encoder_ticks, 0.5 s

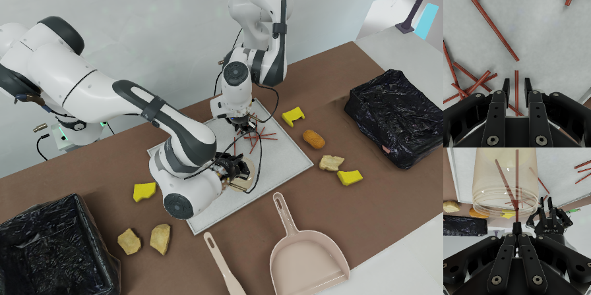R joints 2 30 25 -94 45 110 64, 518 31 131, -40 70 -59, -87 -49 0, 2. L joints -35 1 -9 -137 5 130 18, 359 128 18, -9 15 -99, -88 -47 1, 23. Camera 906 -237 961, -46 24 -85, 46 89 0
2073,2393,2330,977,2561,3299,2779,2,1653,2062,1946,495,2105,3524,2255,23

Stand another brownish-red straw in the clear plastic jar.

2074,2390,2329,975,2567,3301,2779,0,1653,2062,1946,496,2105,3524,2255,22
